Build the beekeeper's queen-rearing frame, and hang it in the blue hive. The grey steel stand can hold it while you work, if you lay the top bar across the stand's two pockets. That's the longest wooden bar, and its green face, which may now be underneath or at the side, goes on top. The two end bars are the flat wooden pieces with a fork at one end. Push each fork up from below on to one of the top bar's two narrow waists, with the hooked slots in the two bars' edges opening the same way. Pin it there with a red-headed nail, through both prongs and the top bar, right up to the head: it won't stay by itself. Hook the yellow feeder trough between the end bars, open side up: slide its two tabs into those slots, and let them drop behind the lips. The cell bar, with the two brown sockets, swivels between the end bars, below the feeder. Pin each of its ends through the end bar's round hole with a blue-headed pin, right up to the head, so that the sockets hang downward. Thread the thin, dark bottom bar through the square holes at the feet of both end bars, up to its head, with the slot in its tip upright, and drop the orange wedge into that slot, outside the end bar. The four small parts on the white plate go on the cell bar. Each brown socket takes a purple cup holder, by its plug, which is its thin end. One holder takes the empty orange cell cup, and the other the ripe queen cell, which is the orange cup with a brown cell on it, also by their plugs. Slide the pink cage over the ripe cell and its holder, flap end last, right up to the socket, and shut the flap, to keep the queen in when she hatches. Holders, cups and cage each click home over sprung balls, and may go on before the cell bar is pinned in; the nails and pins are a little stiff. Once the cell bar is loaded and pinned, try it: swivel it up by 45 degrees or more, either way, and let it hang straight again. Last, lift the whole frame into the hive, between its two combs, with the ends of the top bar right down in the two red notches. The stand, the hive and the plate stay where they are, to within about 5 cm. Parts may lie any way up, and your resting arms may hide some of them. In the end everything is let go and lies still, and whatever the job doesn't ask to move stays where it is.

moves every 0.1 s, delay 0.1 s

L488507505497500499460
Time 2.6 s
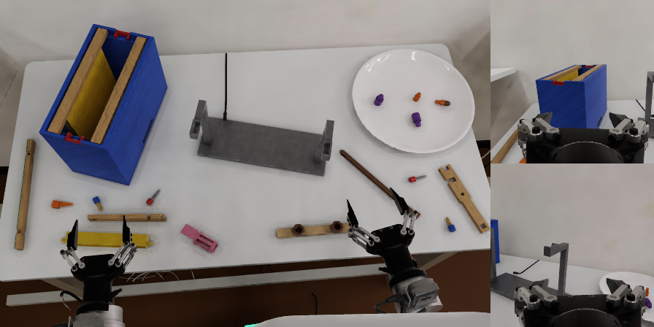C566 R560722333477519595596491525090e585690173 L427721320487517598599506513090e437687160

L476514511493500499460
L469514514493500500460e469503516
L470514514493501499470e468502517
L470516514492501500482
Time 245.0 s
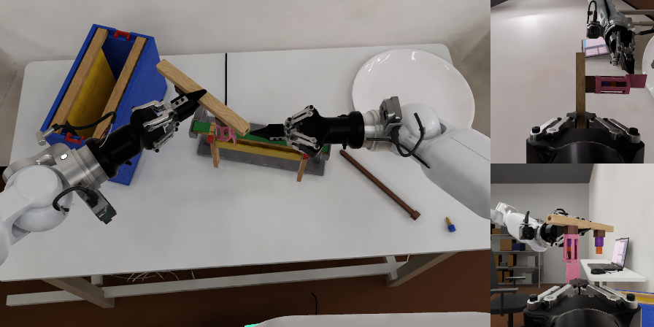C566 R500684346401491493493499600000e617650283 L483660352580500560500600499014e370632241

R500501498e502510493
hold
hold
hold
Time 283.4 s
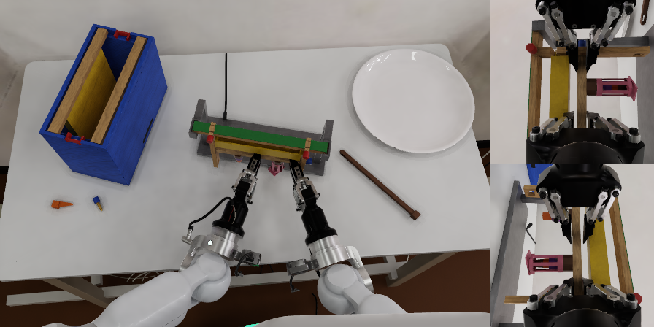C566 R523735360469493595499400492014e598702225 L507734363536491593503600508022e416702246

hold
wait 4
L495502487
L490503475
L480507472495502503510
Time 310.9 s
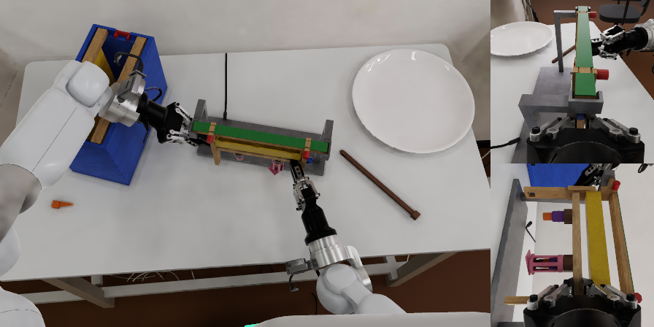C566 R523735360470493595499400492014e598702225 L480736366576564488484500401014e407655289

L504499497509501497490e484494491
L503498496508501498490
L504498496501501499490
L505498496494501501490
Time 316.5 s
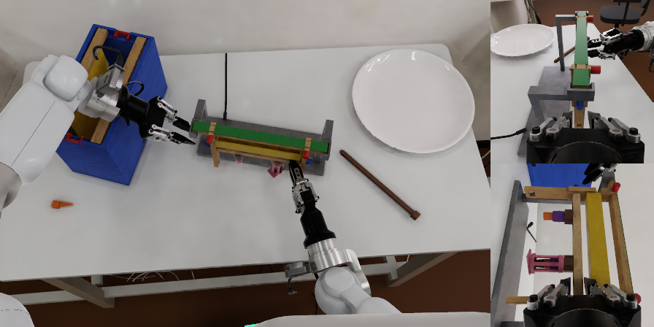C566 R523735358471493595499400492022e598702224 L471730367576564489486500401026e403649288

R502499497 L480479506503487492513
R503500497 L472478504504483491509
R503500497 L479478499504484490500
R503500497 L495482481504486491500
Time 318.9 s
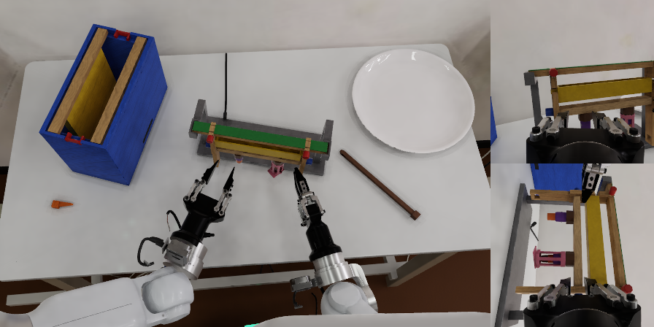C566 R526736351471493595499400492022e599701217 L488734353537507593593505463038e394681252

L503508501501494498500e516519494
R501499499 L504507500501496499500e513516493
R501499498 L500507502502494499500
R501499498 L506508500501494498500
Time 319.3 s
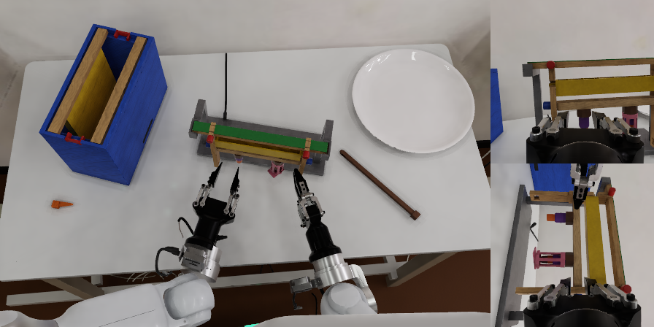C566 R526736351471493595499400492022e599701216 L491736354528503596596503472038e401689251

L504507500501494498500
R501500499 L503506501501494498500
L504507500501494498500
L502505500501496499500
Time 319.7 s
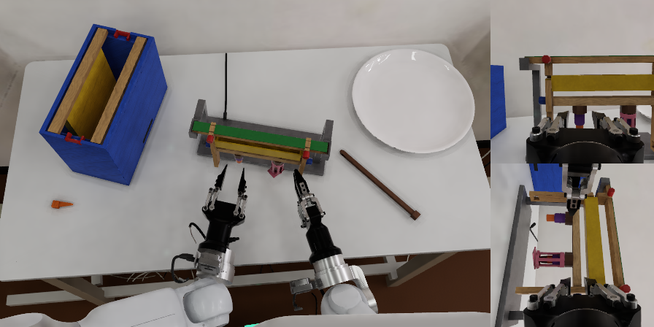C566 R526736350471493595499400492022e599701216 L493739354519500598598500481038e408695251

L500504500
L497502501e500502494
L498501500e499502495
L498502499
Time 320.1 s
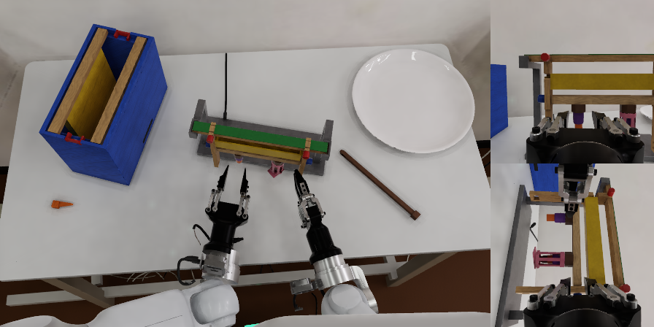C566 R526736350471493595499400492022e599701216 L493739354518499598598500482038e411697250

hold
hold
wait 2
L501500509
L502500515
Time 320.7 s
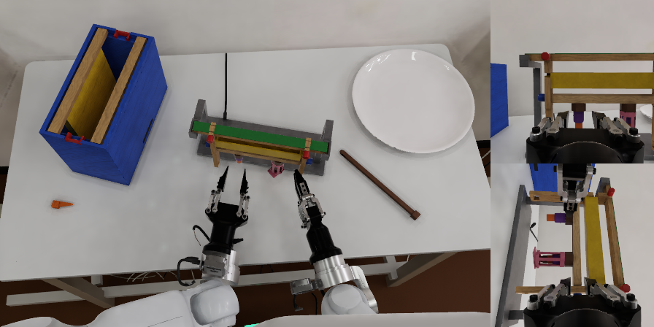C566 R526736350471493595499400492022e599701216 L493740354517500598598500483038e411697250

L502498516501501499500
L502499512
L501500510
L503499509e505504497
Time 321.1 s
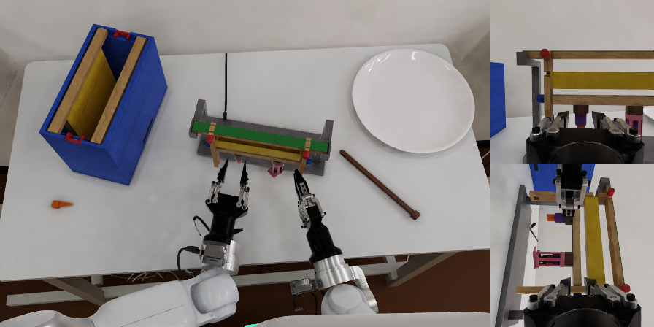C566 R526736350471493595499400492022e599701216 L494740359518499598598499482038e412697252

L502499507e504504495
L501501505
L502501505
L502501507
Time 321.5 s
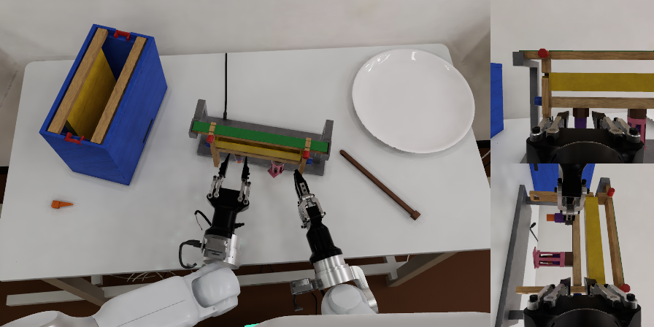C566 R526736350471493595499400492022e599701216 L494740362518499598598499482038e414698252

L501499506
L501499503
hold
hold
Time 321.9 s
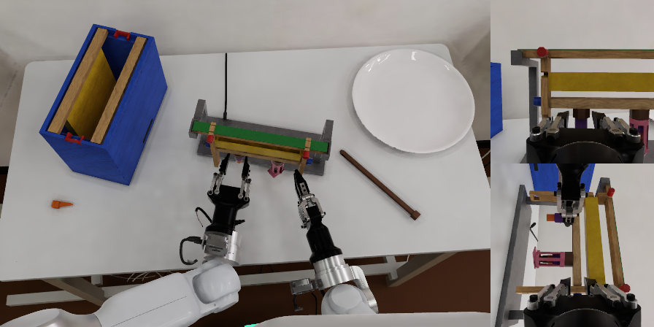C566 R526736350471493595499400492022e599701216 L494740364518499598598499482038e414698252

hold
L501500500500500500462
L501500500500500500462
L500500500500500500474
L500500500500500500476
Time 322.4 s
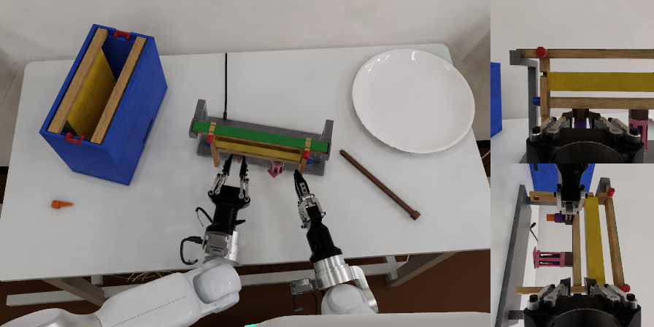C566 R526736350471493595499400492022e599701216 L495740364518499598598499482026e414698253

L500500500500500500476
L500500500500500500476
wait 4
L500500499493500502490
L499500498486500503490
L499499496483501503490
L500499495483501503490
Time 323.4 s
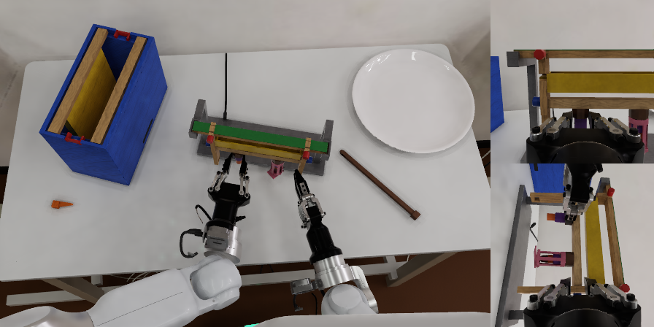C566 R526736350471493595499400492022e599701216 L494740364518512598598499482026e411696253

L500499495483501503490
L501499495483500503490
L500499495483500503490e496495503
L501499495483501503490e498496504
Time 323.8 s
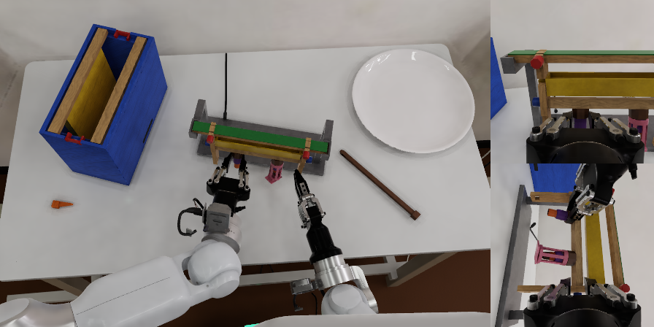C566 R526736350471493595499400492022e599701216 L494740363517537591598499482026e406691256

L499499495484500503490
L500499496484500504490
L501499496483500504490
L499499497483500503490
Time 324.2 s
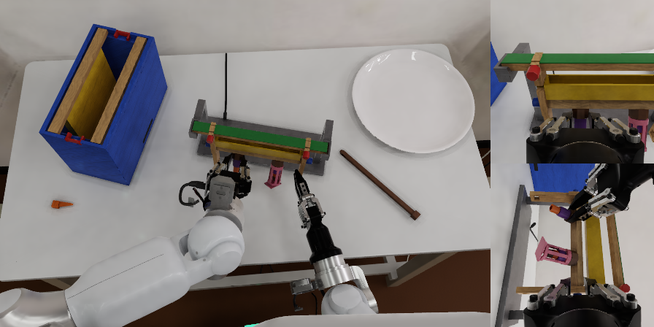C566 R526736350471493595499400492022e599701216 L494739361515559579598499482026e407690259

L499499497484501503490
L500498498484500504490
L499498499483500504490e509482531
L499498500483500503490e506475534
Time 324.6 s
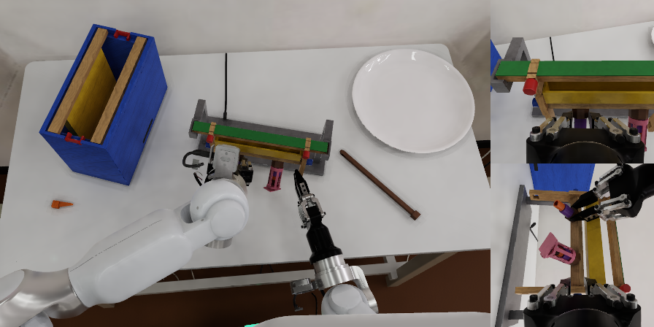C566 R526736350471493595499400492022e599701216 L494739360512578562598499482026e410687266

L499499501491500503490
hold
hold
hold
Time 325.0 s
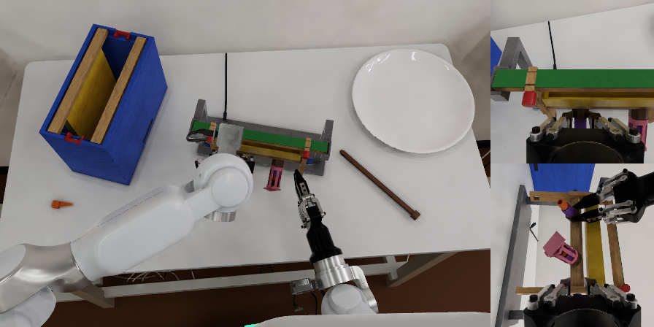C566 R526736350471493595499400492022e599701216 L494738360510585552598499482026e412682274

hold
L499502500507500498490
L499502501514500497490
L500505497516501497490e482497486
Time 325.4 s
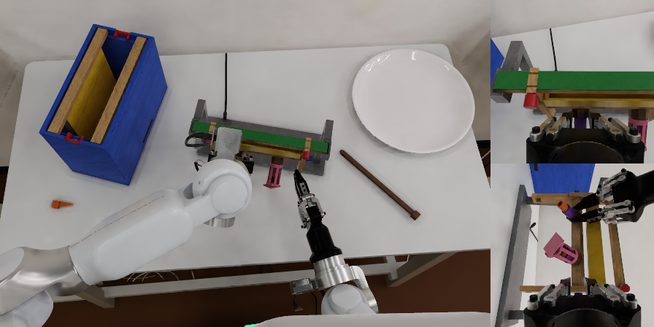C566 R526736350471493595499400492022e599701216 L494738361511580559599499483026e410683272

L501504497516501497490e484497488
L500503498516501497490
L501504498516500496490
L500504499515500496490
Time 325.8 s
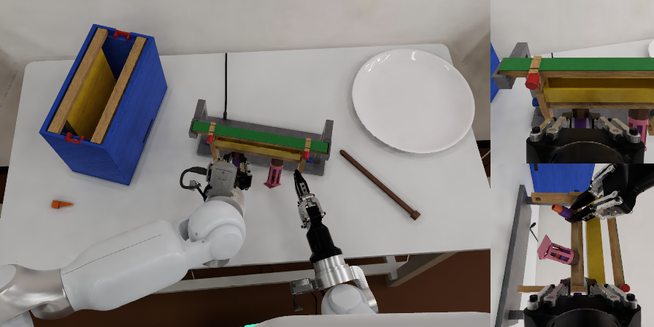C566 R526736350471493595499400492022e599701216 L494739361514562577598500482026e405683266

L500504500515500497490
L499503501516500497490
L500504501516500497490
L500504501516500497490
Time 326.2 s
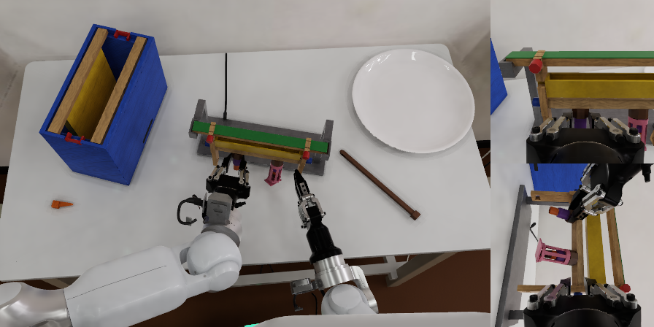C566 R526736350471493595499400492022e599701216 L494739362517541590598500482026e405687260

L501503502516500496490
L501504502516500496490e511516487
L500503503516500497490e514517488
L499504503515499497490
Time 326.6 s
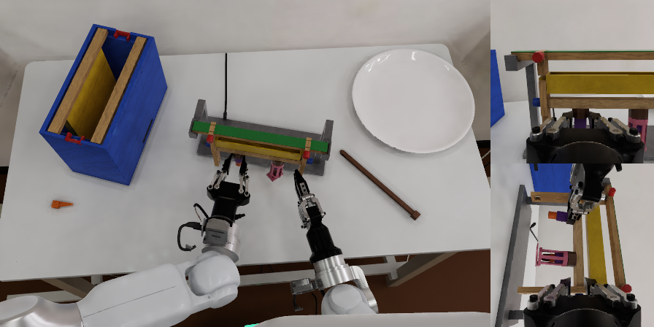C566 R526736350471493595499400492022e599701216 L495739363518517597598499481026e408692256

L498502504516499497490
L499503502509500498490
L498504501
hold
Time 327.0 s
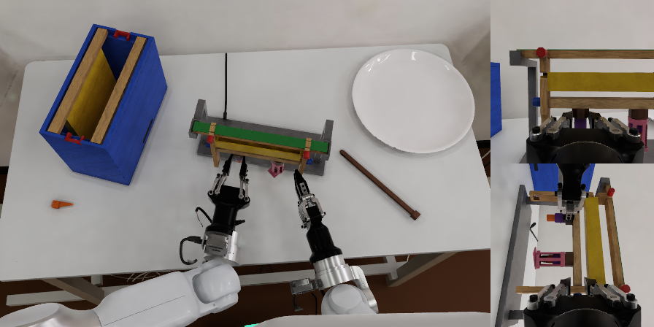C566 R526736350471493595499400492022e599701216 L495740364519499598598499481026e414697255

hold
L499501500500500500514
L499501500500500500513
L499500500500500500511
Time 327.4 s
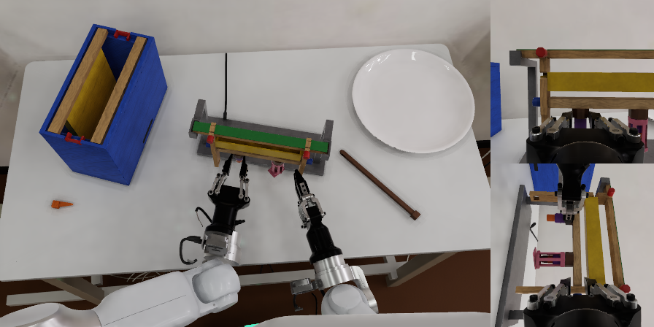C566 R526736350471493595499400492022e599701216 L495740364519499598598499481031e414697255

L500500500
hold
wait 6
R510500493494502504506 L500500499
R520500486487504508506 L499500497
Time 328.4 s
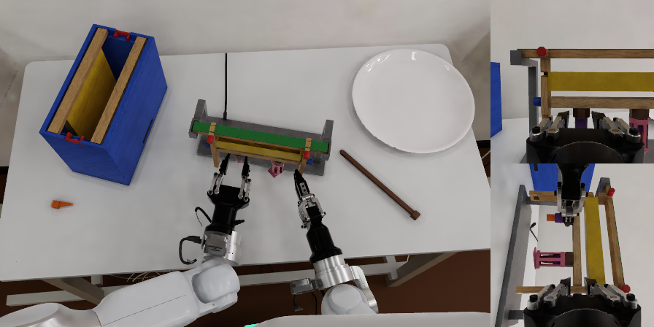C566 R526736350472494596500400494023e600700215 L494740364519499598598499481038e414697255

R524499481485504509500 L499500496
R524498481486504508500 L499500495
R524498481486505508500 L499500495
R523498481485505509500 L499500495e499503492
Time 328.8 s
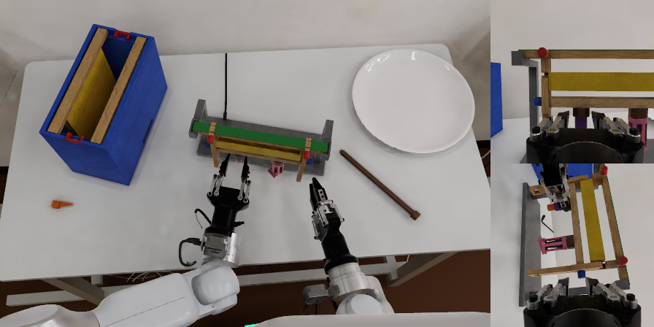C566 R536736344478512597512402514028e607694207 L494740363518499598598499482038e413697254

R523498481485504509500 L499500495e499504491
R524497482486504508500e512481476 L499500496
R524498482485504508500e509482476 L499500496
R524498482485505509500 L499499496
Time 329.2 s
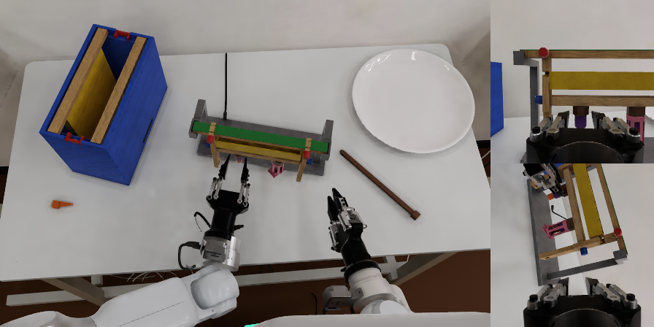C566 R546736337481531593525410535028e613687199 L494740361519499598598499481038e413698251

R524498485486505509500 L498500496
R524501487486505508500 L499500496
R525503492486505508500 L499500495
R524504497486504509500 L499500495e499503491
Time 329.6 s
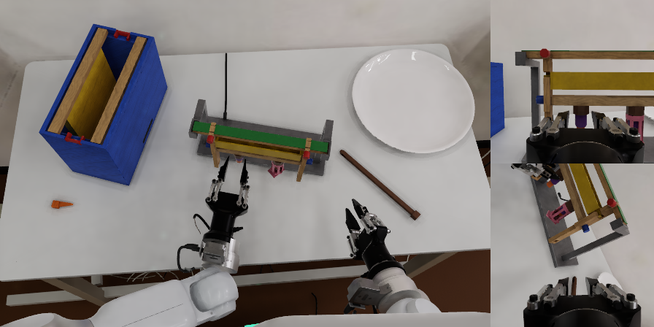C566 R555737331483549586540424551028e617681194 L494740360518499598598499482038e412698250

R525506503486504508500e502500503 L499500495e500504490
R526507507486505508500e499505508 L498500495
R526508513486506509500 L499499496
R526510516486505508500 L499500496
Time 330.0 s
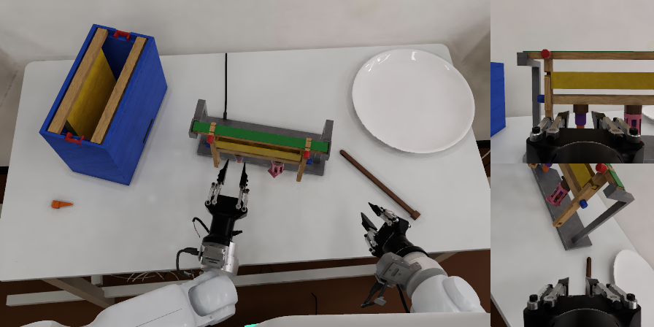C566 R564742331481565573552443564028e619680196 L493740358519499598598499481038e412699248

R527510519487505508500 L499500496
R527510519487505508500 L499500495
R528510519487505508500 L499500495
R528510519487506508500 L499500495
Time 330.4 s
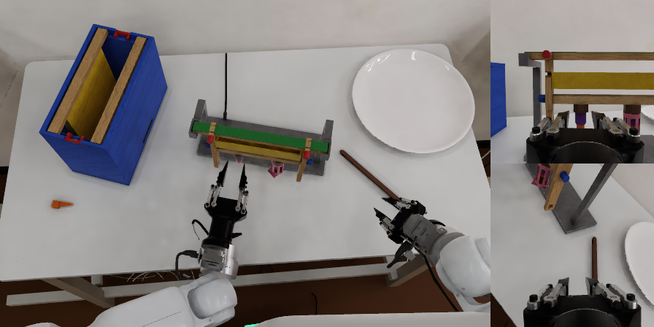C566 R574748336476577559562466570028e621681207 L493740356518499598598499482038e411699247

R526509518487505507500 L499500496
R520508516489504506500 L500500496e500503493
R517505514492503505500 L500500496e501503492
R509503509496502503500 L500500498
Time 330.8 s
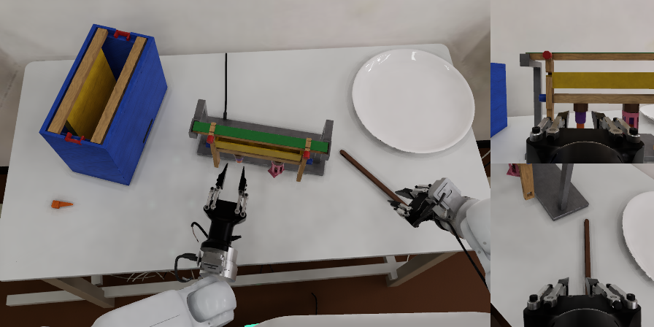C566 R582752342472584546569485571028e623682219 L493740355519499598598499481038e411699245

R508503507496502502500 L500499499
R506504504495501503500
R508503506496501503500 L501499498
R507502506497501502500
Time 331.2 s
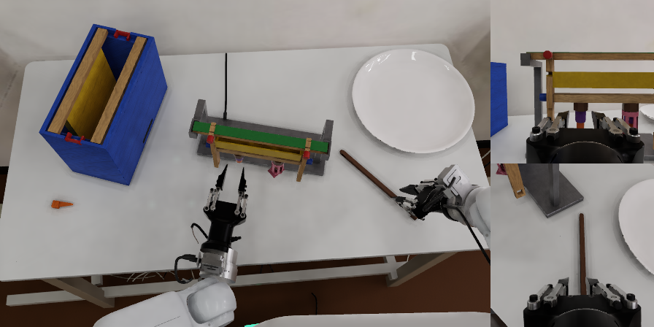C566 R586754344470586540571492570028e624681224 L493740355518499598598499482038e411699244

R505503505497501502500 L499501498
R504503504496502503500 L499501499
R505503504496502503500e505493512 L499500499
R505501503
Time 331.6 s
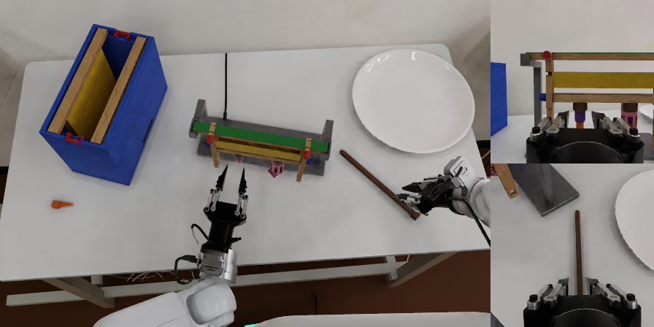C566 R588756345467587537573498569028e624681228 L493740354519499598598499481038e411699244

R503500502 Le501502494
Le501503495
hold
hold
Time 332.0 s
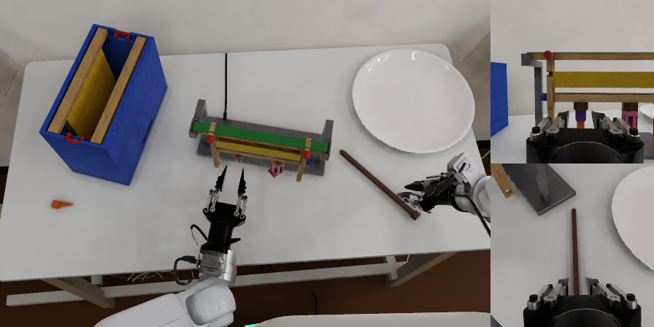C566 R589756346468588536573499568028e625680230 L492740354519499598598499481038e411700243

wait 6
R498509502
R497517504499499500500
R496521504
R496517504
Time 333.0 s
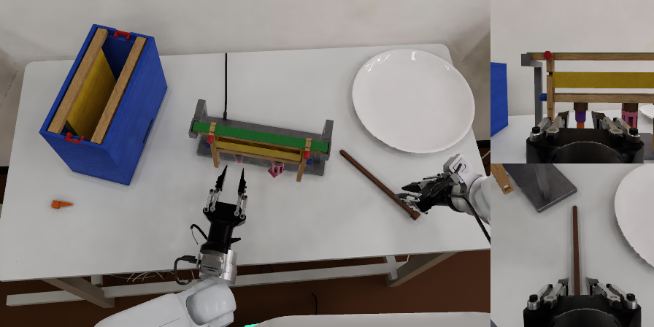C566 R588760347467588535572500569028e624681232 L492740354518499598598499482038e411700243

R497513503
R497510503
R498509504e500499505
R498508504e501498506
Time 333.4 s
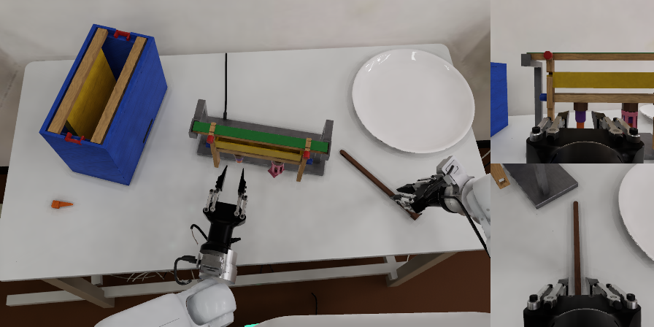C566 R587765348467588535572500569028e622683233 L492740354519499598598499481038e411700243

R500505502
R500504503
R499505503
R498507503
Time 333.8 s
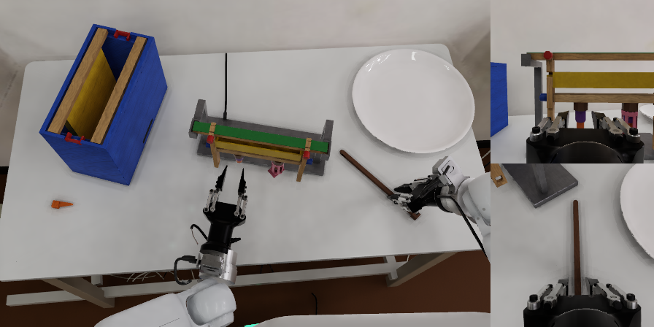C566 R586767349467588534572500569028e622683235 L493740354519499598598499481038e411700243

R498504502
R499502501
hold
hold
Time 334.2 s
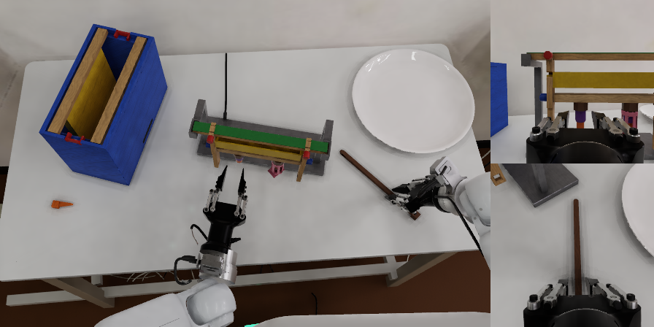C566 R586769349467588534572501569028e621683235 L493740354519499598598499481038e411700243

hold
R500500501500500500472
R500500501500500500472
R500500500500500500483
R500500500500500501492
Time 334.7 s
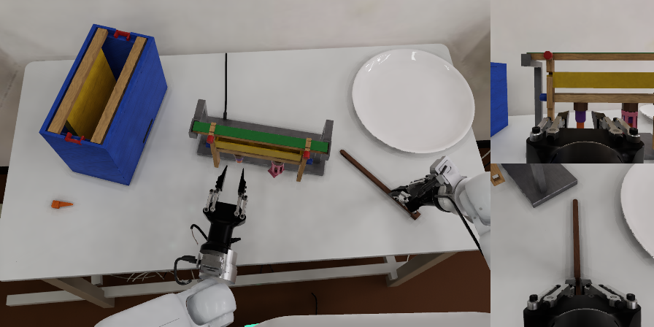C566 R586769350467588535572500569009e621683236 L493740354519499598598499481038e411700243

R500500500500500501492
R500500499500500500492
hold
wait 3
R500486499 L510494494495505498490
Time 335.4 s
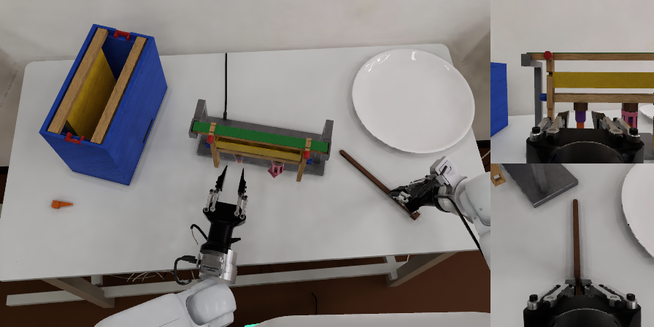C566 R586769349466588535572500569009e621683235 L493740354519499598598499481038e410699243

R500472499 L520487488491509496490
R497469489503502504492 L522481487491510495493
R495475477506504507492 L521482488492510495500
R495488471504504506492 L515485491494508496500
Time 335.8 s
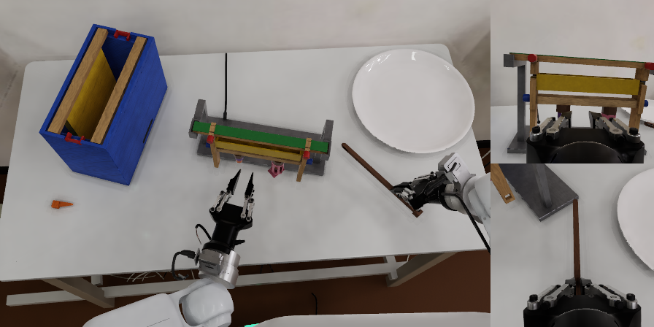C566 R584759347463585538574502567009e624681230 L500736350530510595595491471028e405696243

R494491468504504507492e507488457 L514487491494507496500
R492488467506505509492e506485452 L517487490492508496500
R495492463505505507491 L516486491493508496500
R492492464505505508491 L516484491494508496500e491493499
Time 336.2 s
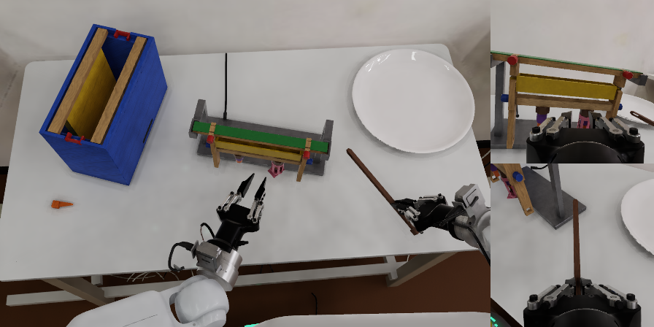C566 R582753336457577548578505562009e625677212 L507732346542518589590482461028e400692244

R488490464505506510491 L516486490492508496500e492493499
R490492469504505508492e492489459 L513487492493507496500
R486488472505506509492e489490460 L516484491493508496500
R483483474507507511491 L519484490491509496500
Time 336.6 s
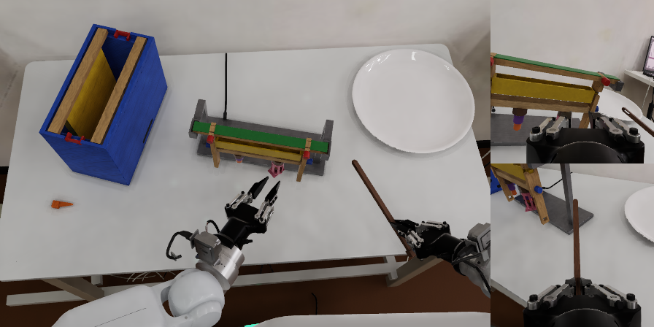C566 R578748325452567557582510557009e622675195 L514727342553525581584472454028e397689244

R486489480505505508491 L514485494495506497500
R484488487505506508492 L513485493495507497500
R478478493508507511491 L518487488491510496500
R482485493505505509491 L512486495495506497500
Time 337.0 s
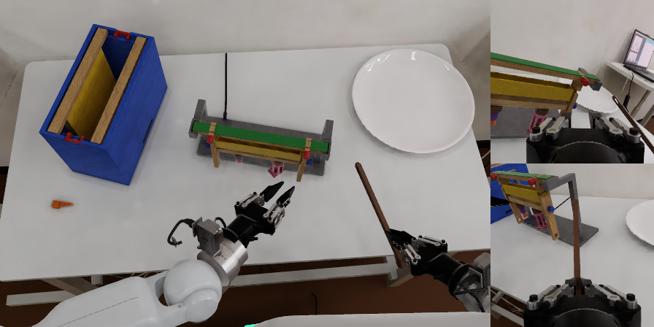C566 R572741318449554567584516551009e615674182 L522723337564531571576461448028e395686246

R482486499504505508491 L511487495495506497500
R477478506507506509491 L516489490492508496500
R476480505506505509491 L513486495494506497500e501499504
R477482506505505509491 L513488494494507497500
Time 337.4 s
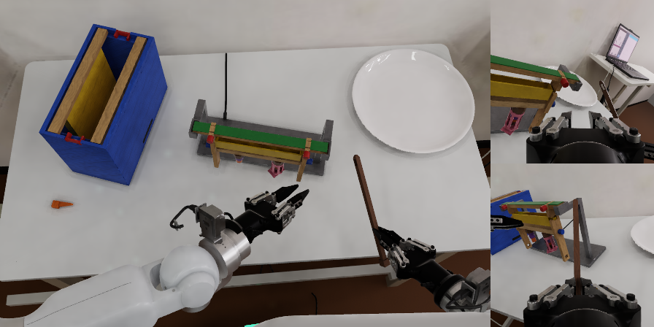C566 R564734318448543574586523546009e607678176 L528718334572533560568452445028e394684249

R476479509506505509491 L515488491493507496500
R475478510507505509492 L513487494494506497500
R484486507504503506491 L508491497497504498500
R487489505503503504491 L506493499498503498500
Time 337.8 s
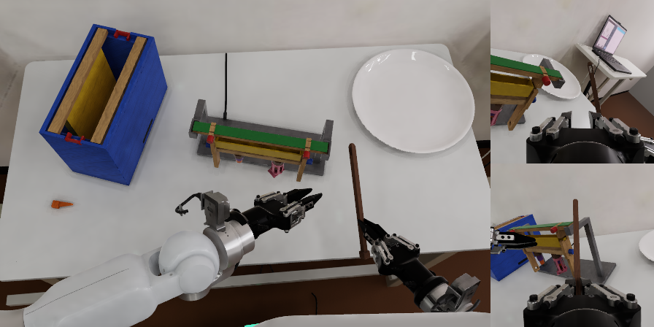C566 R555727321449532580586529543009e599682173 L534714330579535550560444443028e395683252

R488488506504503504491 L507495496496504498500
R486488505504502505491 L506495498497503499500
R490490505502502504491 L504496500498502499500
R492491505502502503491 L504497500498502499500
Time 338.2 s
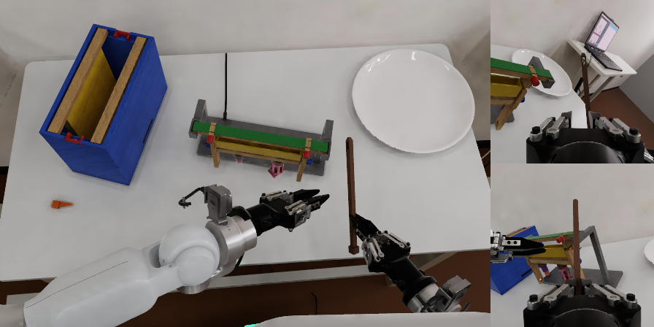C566 R551724322451526583585532541009e595684172 L537712328583535544556440443028e396683253

R493492504502501502491 L503498501498502500500
R493493503502501502491 L502498501
R493493503502501502491 L502498500499501499500
R493493503502501502491 L503498499498501499500
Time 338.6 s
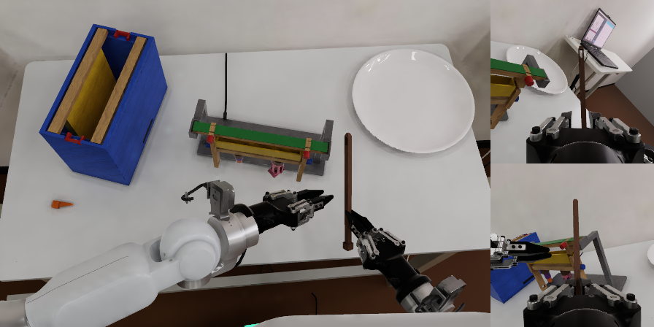C566 R548721323451523584585534540009e592685172 L538710328584535541554438443028e396683255

R495494503502501502491 L502499501
R497496502 L500499502
R499498502 L499501502
R499499501 L499501502
